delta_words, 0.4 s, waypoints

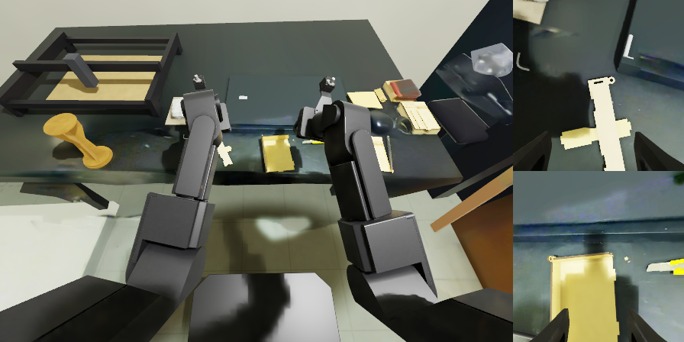R 126 421 386, -28 78 56, 95 30 5, 40. L -129 441 408, -11 88 47, 97 -1 23, 59. Base. Camera 546, 0 86 52, 100 0 0

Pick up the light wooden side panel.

R right 0 open 1 L right 1 down 19 away 13 tipnear 7 ccw 4 tipright 2 close 11 B500500500
